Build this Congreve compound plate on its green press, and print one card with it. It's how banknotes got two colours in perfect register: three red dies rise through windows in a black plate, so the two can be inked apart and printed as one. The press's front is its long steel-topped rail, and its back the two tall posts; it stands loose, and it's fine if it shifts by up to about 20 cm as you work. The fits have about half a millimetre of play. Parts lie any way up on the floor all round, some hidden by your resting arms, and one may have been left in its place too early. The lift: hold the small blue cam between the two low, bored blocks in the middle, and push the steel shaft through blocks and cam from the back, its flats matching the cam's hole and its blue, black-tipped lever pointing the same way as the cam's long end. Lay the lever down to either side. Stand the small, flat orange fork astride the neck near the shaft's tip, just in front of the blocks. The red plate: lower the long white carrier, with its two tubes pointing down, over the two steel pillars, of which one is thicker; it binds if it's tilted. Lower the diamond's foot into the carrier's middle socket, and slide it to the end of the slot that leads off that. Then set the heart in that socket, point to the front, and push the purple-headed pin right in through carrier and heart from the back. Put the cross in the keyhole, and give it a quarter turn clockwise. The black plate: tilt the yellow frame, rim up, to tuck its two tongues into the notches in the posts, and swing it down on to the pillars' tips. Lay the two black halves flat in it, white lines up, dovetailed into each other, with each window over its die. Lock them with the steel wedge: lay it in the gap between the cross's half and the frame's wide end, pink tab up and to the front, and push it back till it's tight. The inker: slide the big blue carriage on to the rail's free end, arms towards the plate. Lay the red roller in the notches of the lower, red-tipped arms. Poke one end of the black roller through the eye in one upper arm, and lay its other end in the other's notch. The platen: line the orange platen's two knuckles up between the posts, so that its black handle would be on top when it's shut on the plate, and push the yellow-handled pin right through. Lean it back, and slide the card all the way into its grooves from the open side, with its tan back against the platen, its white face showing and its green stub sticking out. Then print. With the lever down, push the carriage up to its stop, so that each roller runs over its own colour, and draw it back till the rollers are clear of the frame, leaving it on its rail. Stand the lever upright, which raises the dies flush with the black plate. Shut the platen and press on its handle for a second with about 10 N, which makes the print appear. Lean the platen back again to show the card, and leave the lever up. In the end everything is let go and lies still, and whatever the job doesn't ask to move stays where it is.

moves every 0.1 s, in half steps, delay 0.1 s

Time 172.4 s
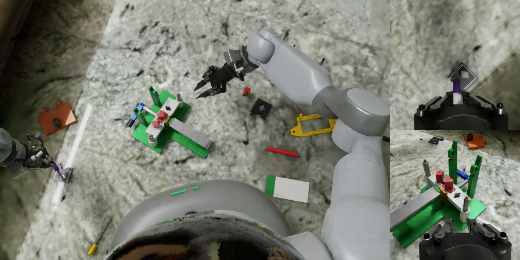C576 R499785352436575480470500596026e587685298 L381800295515599499416512446013e374649248

L525488582511496496490e519502538
L510492553506496499490
L511494549504496499490
L521494561505494497490
